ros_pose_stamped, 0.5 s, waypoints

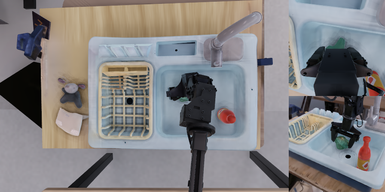R 336 -24 31, -2 20 -98, 9 -98 -20, 53. Camera 348 -14 739, -2 12 -99, -5 -99 -12
pose: {position: {x: 0.3365, y: -0.0236, z: 0.0305}, orientation: {x: -0.994, y: -0.044, z: 0.006, w: 0.101}}
gripper: {position: 0.0531}

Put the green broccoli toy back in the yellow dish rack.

pose: {position: {x: 0.3340, y: -0.0182, z: 0.0634}, orientation: {x: -0.991, y: -0.092, z: 0.009, w: 0.093}}
gripper: {position: 0.0127}
